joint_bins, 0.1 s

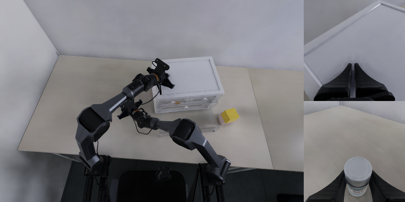R joints 55 133 -83 46 -22 -35, 336 199 63, 63 61 -48, 69 -72 0, 36. L joints -40 107 -88 -2 22 3, 435 -35 243, 63 -49 -60, -61 -79 0, 3. Camera -91 24 969, 45 1 -89, 6 -100 2

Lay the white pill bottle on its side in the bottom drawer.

128 128 128 128 128 128 0 128 128 128 129 128 127 8
